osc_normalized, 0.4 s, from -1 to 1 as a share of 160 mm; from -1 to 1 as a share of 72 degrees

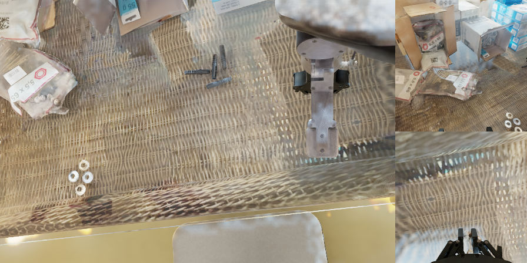R 362 -262 29, 0 0 -100, 15 99 0, 12. L 261 436 222, 75 -32 -58, -40 -92 0, 69. Camera 113 -215 711, 29 25 -92, -7 -96 -28

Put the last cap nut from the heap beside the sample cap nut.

[0.001, -0.002, -0.100, -0.002, -0.002, 0.001, 1.00, 0.000, 0.000, 0.000, 0.000, 0.000, 0.000, -1.00]
